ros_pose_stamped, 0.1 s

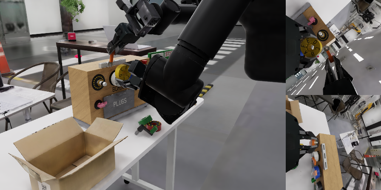R 520 84 355, 72 8 -69, -8 -98 -20, 22. L 482 70 265, 99 -8 6, -10 -60 79, 66. Camera -128 780 500, 55 -76 -33, -81 -58 0
right_pose: {position: {x: 0.5201, y: 0.0835, z: 0.3551}, orientation: {x: -0.915, y: 0.077, z: -0.388, w: 0.076}}
right_gripper: {position: 0.0219}
left_pose: {position: {x: 0.4821, y: 0.0703, z: 0.2654}, orientation: {x: 0.627, y: 0.278, z: 0.638, w: 0.349}}
left_gripper: {position: 0.0661}

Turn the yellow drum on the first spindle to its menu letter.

right_pose: {position: {x: 0.5194, y: 0.0837, z: 0.3537}, orientation: {x: -0.916, y: 0.079, z: -0.386, w: 0.078}}
right_gripper: {position: 0.0000}
left_pose: {position: {x: 0.4869, y: 0.0786, z: 0.2569}, orientation: {x: 0.647, y: 0.229, z: 0.666, w: 0.294}}
left_gripper: {position: 0.0250}
